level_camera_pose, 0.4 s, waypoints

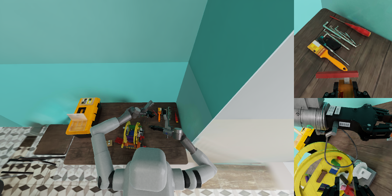R 26 974 459, -83 37 41, 55 70 47, 25. L 52 996 605, 65 68 32, 52 -10 -85, 25. Camera 1192, -1 77 64, 100 1 0
R506743365417537541555570547025 L513749401565568532552490415025

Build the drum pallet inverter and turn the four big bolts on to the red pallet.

R513741379424531556559568543023 L511746403575555537550490414000
